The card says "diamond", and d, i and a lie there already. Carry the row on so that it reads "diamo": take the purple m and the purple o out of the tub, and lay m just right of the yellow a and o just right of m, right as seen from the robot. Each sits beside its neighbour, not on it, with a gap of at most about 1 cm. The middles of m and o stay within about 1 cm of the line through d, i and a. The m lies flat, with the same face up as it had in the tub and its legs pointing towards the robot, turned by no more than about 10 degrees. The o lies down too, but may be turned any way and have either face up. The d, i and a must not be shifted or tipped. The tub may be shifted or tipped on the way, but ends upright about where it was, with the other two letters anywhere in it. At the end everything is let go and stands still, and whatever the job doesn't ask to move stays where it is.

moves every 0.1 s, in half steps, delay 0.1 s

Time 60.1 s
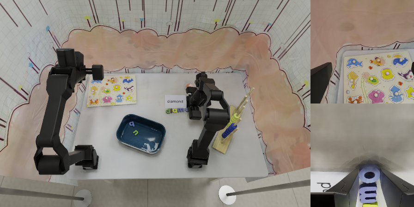C562 R550742371479598498504499400021 L427672385498564576600502501086

R496506499
R493506498
R496504499
R500500500
R500500500
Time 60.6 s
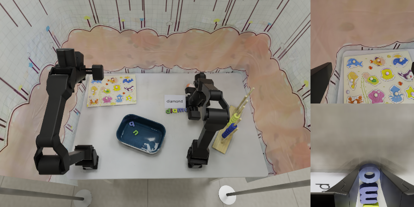C562 R549742371479598499503499400021 L427672385498564576600502501086

hold
hold
R500498500502500499509
R500496500
R500496500500500500514
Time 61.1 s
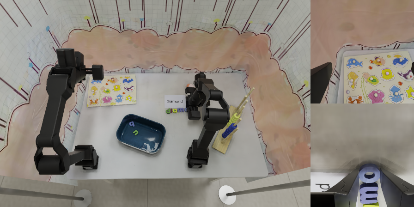C562 R549742371479598499503500400021 L427672385498564576600502501086

hold
R500498500
R501496502500500500492
R500466500
R499438498
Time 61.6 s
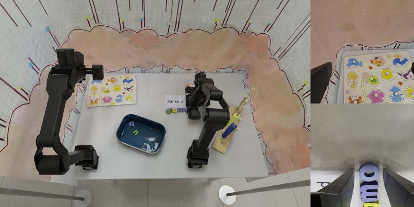C562 R549740372479598499503500400026 L427672385498564576600502501086

R500418500502500499506
R500414500
R500446500
R502482499
hold
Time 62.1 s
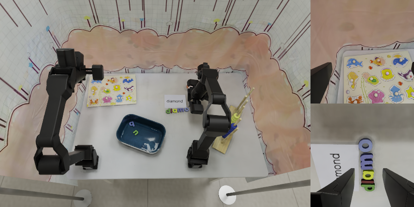C562 R549725371479598499503500400031 L427672385498564576600502501086

hold
hold
hold
hold
hold
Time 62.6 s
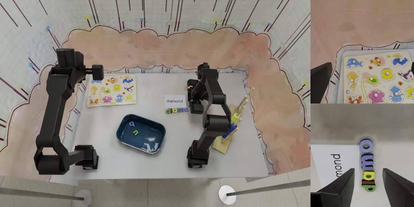C562 R549725371479598499503500400031 L427672385498564576600502501086

hold
hold
hold
hold
hold
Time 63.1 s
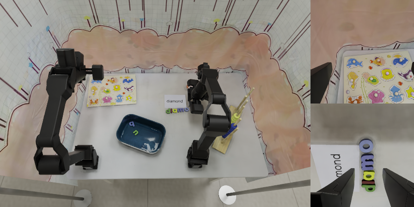C562 R549725371479598499503500400031 L427672385498564576600502501086

hold
hold
hold
hold
hold
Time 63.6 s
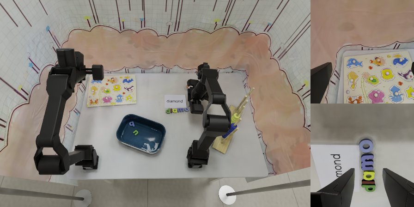C562 R549725371479598499503500400031 L427672385498564576600502501086

done
